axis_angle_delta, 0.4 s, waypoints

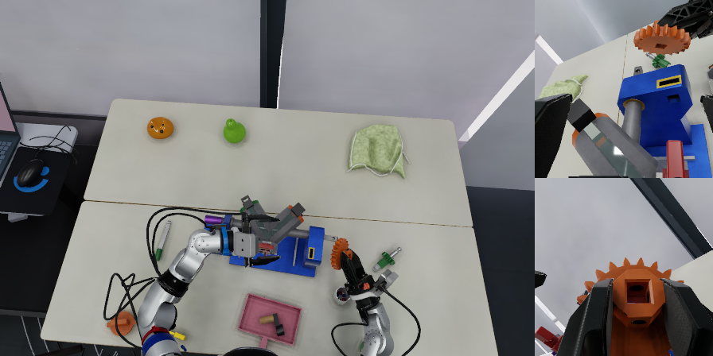R 329 -198 186, 86 41 30, 50 -57 -65, 28. L 340 -23 239, 19 -95 -25, -88 -6 -47, 81. Camera 39 -18 1109, 47 3 -88, 6 -100 0

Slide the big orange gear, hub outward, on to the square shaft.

right position: 4.3 -2.4 -3.0; rotation: 0.83 0.51 0.22 31.7; gripper: 0.0
left position: -0.1 0.0 0.1; rotation: -0.73 0.46 -0.50 0.3; gripper: 8.2
